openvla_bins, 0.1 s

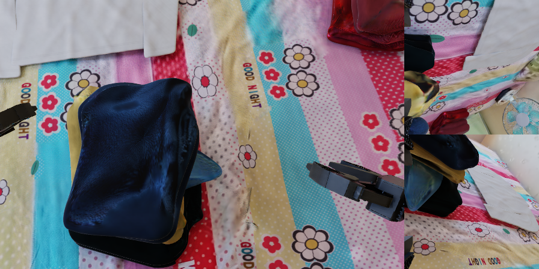R 201 49 657, -69 -35 63, 66 3 75, 82. L -341 -44 738, 57 -43 70, 68 -23 -70, 82. Camera 819, 0 -44 -90

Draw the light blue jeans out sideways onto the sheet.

118 133 139 114 115 129 255 131 131 127 124 145 119 255
